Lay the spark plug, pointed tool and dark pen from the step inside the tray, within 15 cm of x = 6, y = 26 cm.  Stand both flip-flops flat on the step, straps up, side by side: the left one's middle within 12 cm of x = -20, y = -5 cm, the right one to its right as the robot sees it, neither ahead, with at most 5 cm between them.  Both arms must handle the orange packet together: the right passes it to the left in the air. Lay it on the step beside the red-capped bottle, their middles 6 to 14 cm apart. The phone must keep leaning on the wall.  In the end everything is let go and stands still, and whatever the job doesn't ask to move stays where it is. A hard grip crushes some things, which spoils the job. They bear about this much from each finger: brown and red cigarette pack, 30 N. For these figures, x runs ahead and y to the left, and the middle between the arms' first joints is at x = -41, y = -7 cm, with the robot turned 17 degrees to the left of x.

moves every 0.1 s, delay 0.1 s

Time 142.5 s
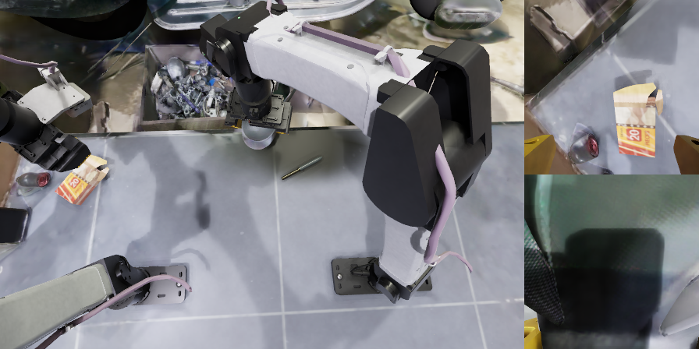C572 R497624315507599510598495481074 L408609301490597522580521444078

R489482457506498502490
R490482466506498502490
R491483466507499502490
R493485464508500502490
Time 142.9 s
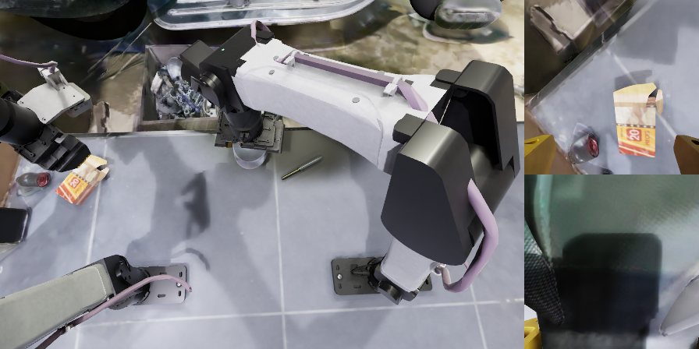C572 R493623304506599513599496485074 L408609301490597522580521444078

R494486457508499502490
R494485467507500502490
R495486468507500502490
R496488465507500502490
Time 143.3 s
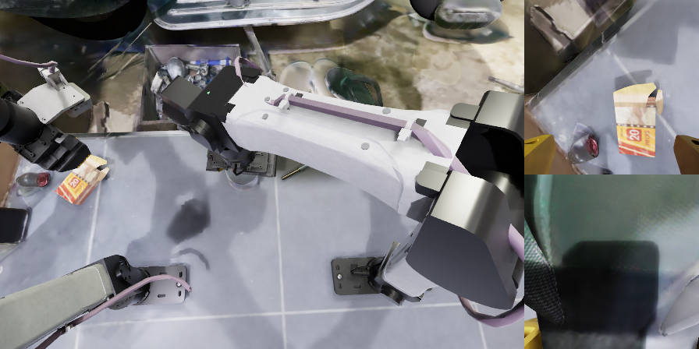C572 R490623293505598517599497488074 L408609301490597522580521444078

R496490458507500502490
R497488468506500503490
R497491470507501503490
R498495467508500503490
